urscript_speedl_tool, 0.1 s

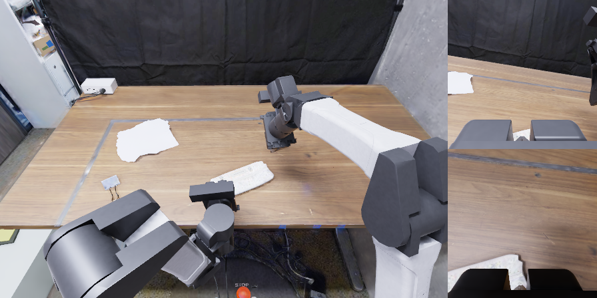R 143 521 492, -9 83 54, 99 0 16, 0. L -8 540 381, -2 0 100, 99 -16 2, 0. Camera 633, -1 72 69, 100 1 0

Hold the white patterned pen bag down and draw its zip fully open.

speedl(in_tool([-0.022, 0.003, 0.040, -0.05, -0.10, 0.02]), a=5) # right
rq_move(248) # right
speedl(in_tool([-0.045, 0.001, 0.002, 0.00, -0.09, 0.06]), a=5) # left
rq_move(248) # left
